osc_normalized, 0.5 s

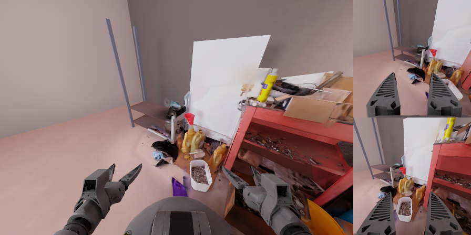R 333 -263 103, 93 -1 -37, 0 -100 3, 119. L 335 260 96, 93 1 -37, 1 -100 2, 119. Base. Camera 37 24 548, 86 1 -50, 2 -100 1

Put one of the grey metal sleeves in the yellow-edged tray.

[0.065, -0.152, -0.049, -0.004, 0.041, -0.050, 0.05, 0.000, 0.000, 0.000, 0.000, 0.000, 0.000, -0.98, 0.000, 0.000, 0.000]
